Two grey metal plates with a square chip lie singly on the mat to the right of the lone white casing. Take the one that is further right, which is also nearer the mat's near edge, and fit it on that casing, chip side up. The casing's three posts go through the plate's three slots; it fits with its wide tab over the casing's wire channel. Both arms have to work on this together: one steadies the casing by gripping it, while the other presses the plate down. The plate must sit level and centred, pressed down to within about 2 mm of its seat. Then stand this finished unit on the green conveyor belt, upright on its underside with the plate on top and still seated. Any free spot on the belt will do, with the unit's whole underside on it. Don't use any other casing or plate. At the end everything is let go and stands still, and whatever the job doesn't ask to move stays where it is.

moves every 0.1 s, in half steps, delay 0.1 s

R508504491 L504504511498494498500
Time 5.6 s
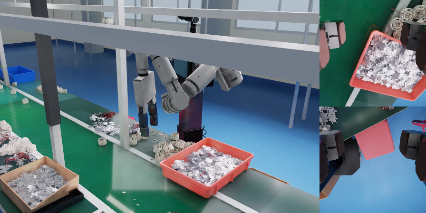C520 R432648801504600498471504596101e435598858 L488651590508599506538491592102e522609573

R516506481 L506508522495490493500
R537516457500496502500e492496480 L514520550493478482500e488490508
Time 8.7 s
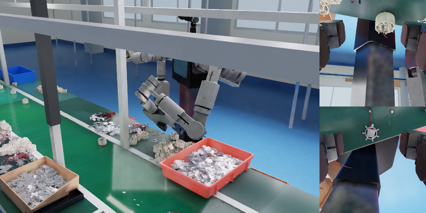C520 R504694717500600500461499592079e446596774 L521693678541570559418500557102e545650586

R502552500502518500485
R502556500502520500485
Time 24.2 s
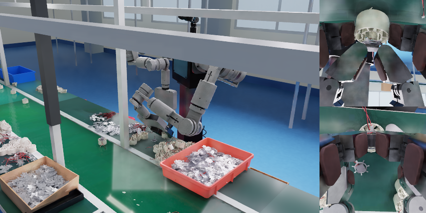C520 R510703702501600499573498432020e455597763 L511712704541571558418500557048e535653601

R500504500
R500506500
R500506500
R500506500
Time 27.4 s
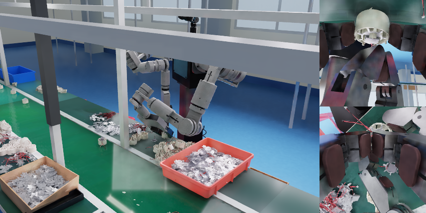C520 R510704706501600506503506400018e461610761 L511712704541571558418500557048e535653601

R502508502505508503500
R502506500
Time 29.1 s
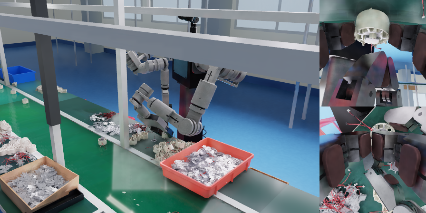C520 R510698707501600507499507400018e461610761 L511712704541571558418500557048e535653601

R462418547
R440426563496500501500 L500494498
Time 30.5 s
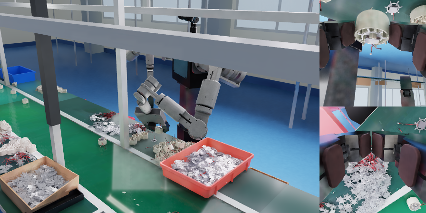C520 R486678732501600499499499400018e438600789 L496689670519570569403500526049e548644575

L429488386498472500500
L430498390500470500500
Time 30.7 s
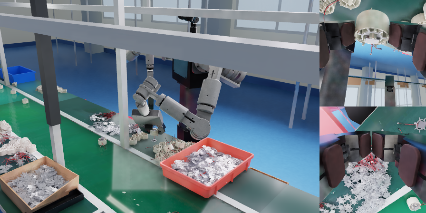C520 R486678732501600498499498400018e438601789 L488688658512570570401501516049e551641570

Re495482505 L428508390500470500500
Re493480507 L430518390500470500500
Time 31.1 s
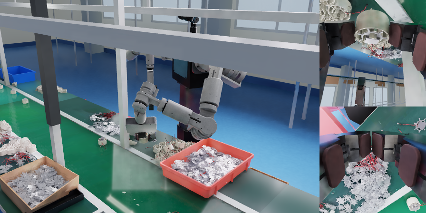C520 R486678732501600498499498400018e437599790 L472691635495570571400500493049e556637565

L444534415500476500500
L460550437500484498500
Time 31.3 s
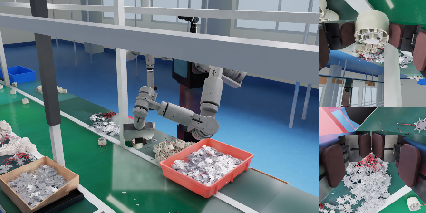C520 R486678732501600498499498400018e437599790 L466694626488570570401500484049e557637564

L472562456500490498500
Re495480505 L484564476
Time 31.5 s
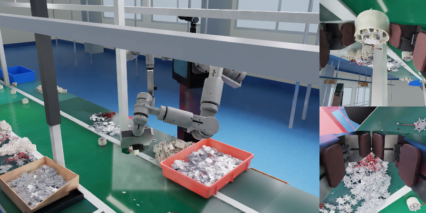C520 R486678732501600498499498400018e437598790 L463701619486571569402500479049e556637564

Re495480505 L492564488
L497550495
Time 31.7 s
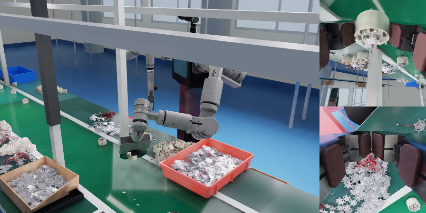C520 R486678731501600498499498400018e436596791 L461707617485571569402500479049e556638565

L498536498
L500524498
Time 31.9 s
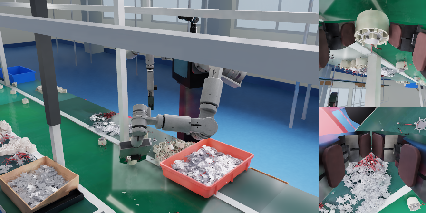C520 R486678732501600498499498400018e436596791 L461711617485571569402500478049e556639566

L502516500
L502510500
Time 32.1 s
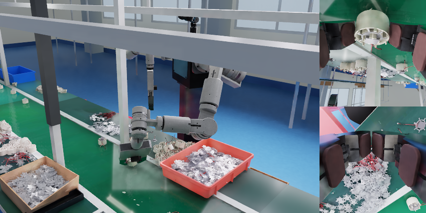C520 R486678732501600498499498400018e436596791 L461713617485571569402500478049e555639566

Re495480505 L500504500
Re495482505
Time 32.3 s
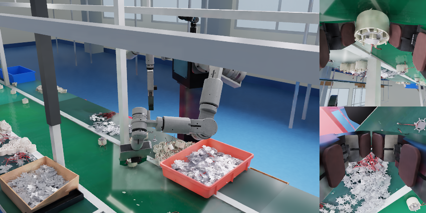C520 R486678731502600498499498400018e436595791 L461714617485570569402500478049e556639567

hold
hold
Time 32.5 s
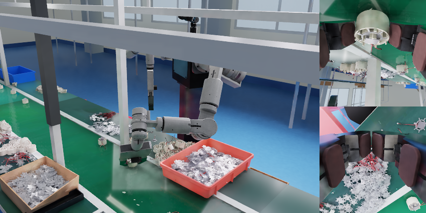C520 R486678732501600498499498400018e436594791 L461714617485570569402500478049e555639567

hold
hold
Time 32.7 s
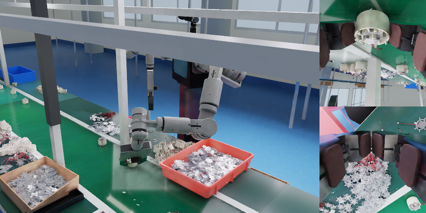C520 R486678731501600498499498400018e436594791 L461714617485570569402500478049e555639567

hold
hold
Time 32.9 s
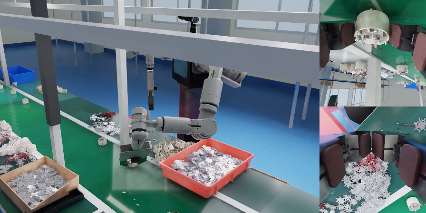C520 R486678732501600498499498400018e436594791 L461714617485570569402500478049e555639567

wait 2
L500500500500500500512
L500500500500500500512
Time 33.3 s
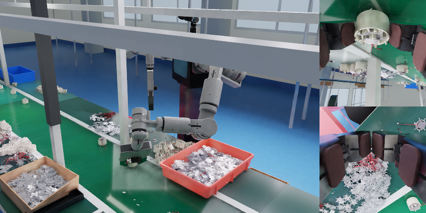C520 R486678732501600498499498400018e436594791 L461714617485570569402500478057e555639567

L500498500500500500518
L500498500500500500518
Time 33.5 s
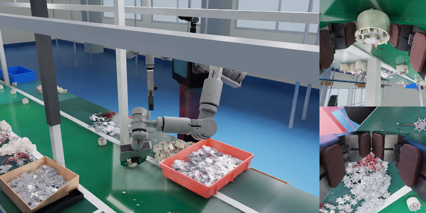C520 R486678732501600498499498400018e436594791 L461714617485570569402500478070e555639567

L500498500500500500518
L500498500500500500513
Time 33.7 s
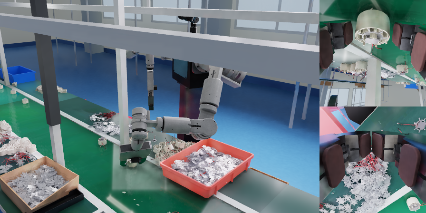C520 R486678732501600498499498400018e436594791 L461714617485570569402500478083e555639567

L501492496500500500505
L502488492
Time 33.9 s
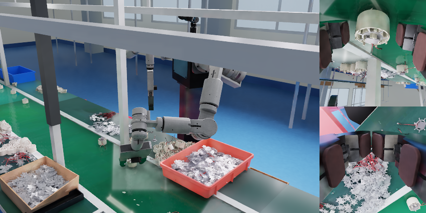C520 R486678732501600498499498400018e436594791 L461714617485570569402501479089e555639567

L504478482
L506466473
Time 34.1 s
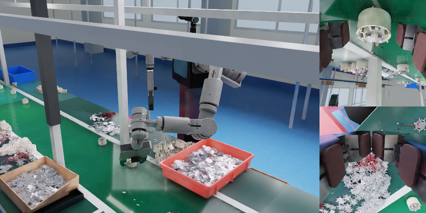C520 R486678732501600498499498400018e436594791 L462712617486570570402501479089e555638566

L505448466500500500507
L505434464500500500507
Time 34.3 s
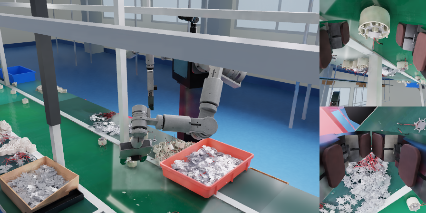C520 R486678732501600498499498400018e436594791 L463707613486570570402501480093e555636564

L505430464500500502506
L504430468
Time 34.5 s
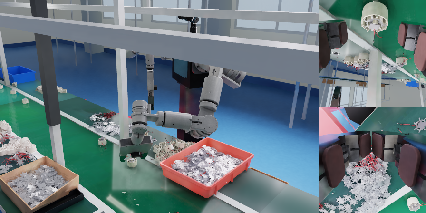C520 R486678732501600498499498400018e436594791 L464699609486570570402501480098e555632562

L502450478
L498472487
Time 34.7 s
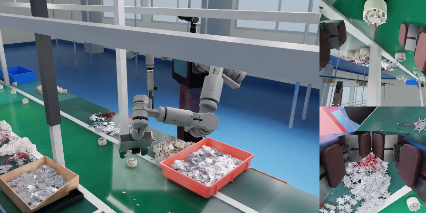C520 R486678732501600498499498400018e436594791 L463693607485570570402500479099e555630560

L499488494
L500496498
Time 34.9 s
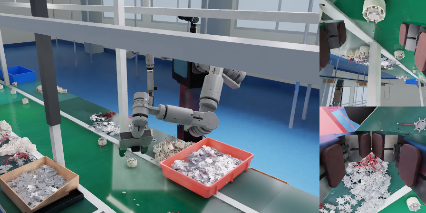C520 R486678732501600498499498400018e436594791 L464692606485570570402500480100e555629559

hold
hold
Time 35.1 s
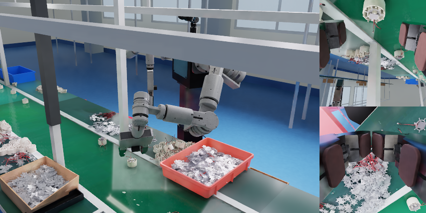C520 R486678732501600498499498400018e436594791 L464692606485570570402500480100e555629559

hold
hold
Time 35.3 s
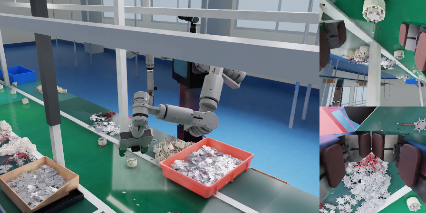C520 R486678732501600498499498400018e436594791 L464692606485570570402500479100e555629559

hold
hold
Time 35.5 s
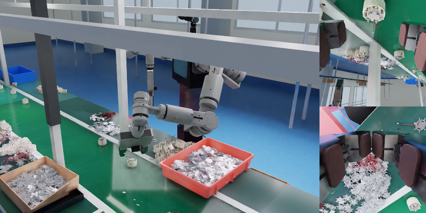C520 R486678732501600498499498400018e436594791 L464692606485570570402500479100e555629559

hold
hold
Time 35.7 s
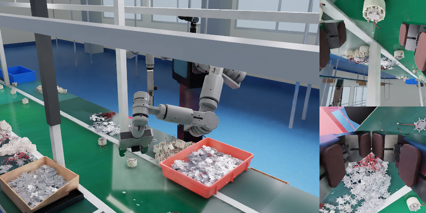C520 R486678732501600498499498400018e436594791 L464692606485570570402500479100e555629559

hold
hold
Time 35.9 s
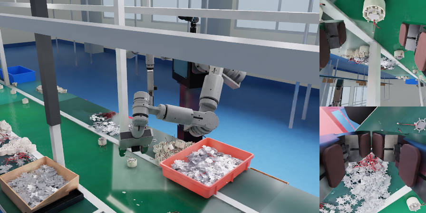C520 R486678732501600498499498400018e436594791 L464692606485570570402500479100e555629559

hold
hold
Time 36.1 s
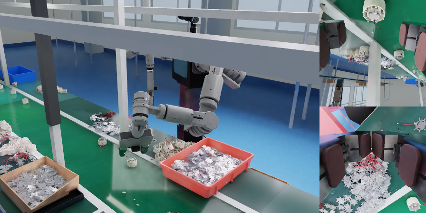C520 R486678732501600498499498400018e436594791 L464692606485570570402500479100e555629559

done
